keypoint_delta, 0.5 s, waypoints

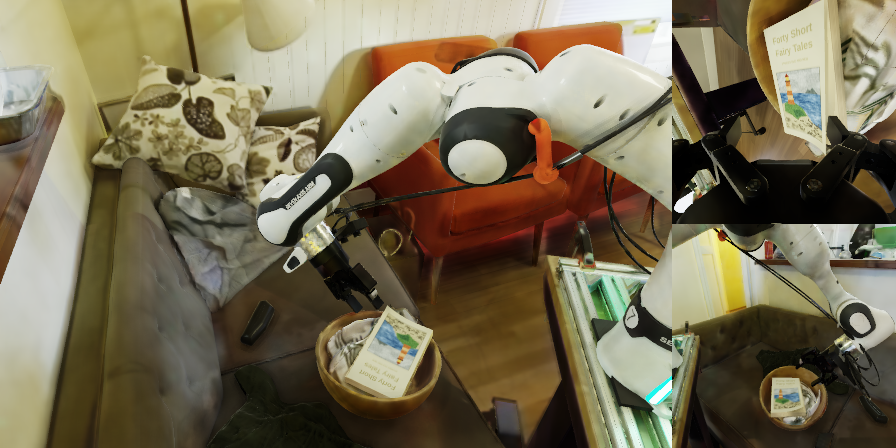R 71 727 638, 62 66 -42, -43 74 52, 84. Camera 678, 0 61 79, 100 0 0

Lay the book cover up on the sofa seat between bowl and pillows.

R489551502518479515518491497
